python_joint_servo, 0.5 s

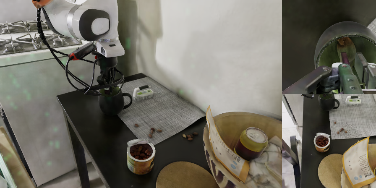R joints 8 8 5 -141 -1 150 73, 469 105 110, -1 1 -100, 87 50 0, 15. Camera 107 -428 500, 61 59 -53, 71 -70 5
arm.servo_j([0.133, 0.147, 0.082, -2.462, -0.023, 2.610, 1.278])
arm.gripper.move(0.015)

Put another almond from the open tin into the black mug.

arm.servo_j([0.070, -0.007, 0.022, -2.316, 0.259, 2.201, 0.972])
